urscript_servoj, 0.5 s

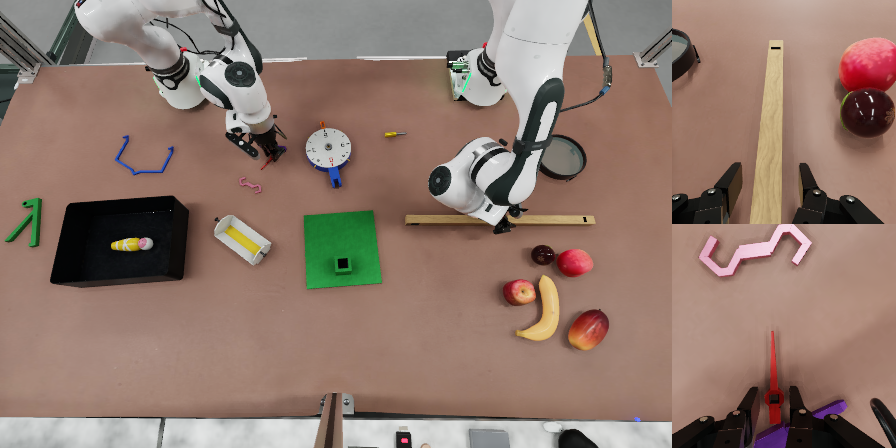R joints 43 12 7 -154 -6 168 94, 247 -205 17, 0 -1 -100, -61 -79 1, 29. L joints -39 30 17 -125 47 124 -148, 486 525 50, 1 77 -64, 100 -2 0, 51. Camera 819 26 939, -33 -2 -94, 0 100 -2
servoj([0.7528, 0.2181, 0.1171, -2.6867, -0.1084, 2.9237, 1.6484]) # right
rq_move(173) # right
servoj([-0.6724, 0.5200, 0.3031, -2.1830, 0.8242, 2.1563, -2.5897]) # left
rq_move(111) # left

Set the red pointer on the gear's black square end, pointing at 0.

servoj([0.7426, 0.2226, 0.1239, -2.6862, -0.0950, 2.9272, 1.6359]) # right
rq_move(172) # right
rq_move(112) # left
